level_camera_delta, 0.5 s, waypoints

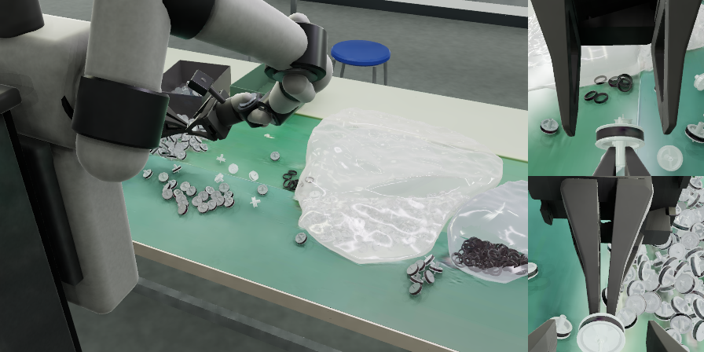R -158 560 1058, -80 48 37, 29 -23 93, 43. L -182 576 1069, 95 13 -29, -31 23 -92, 4. Camera 692, 0 55 83, 100 0 0

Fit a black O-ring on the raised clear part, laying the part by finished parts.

R551516498503477466490 L457529474514506536496
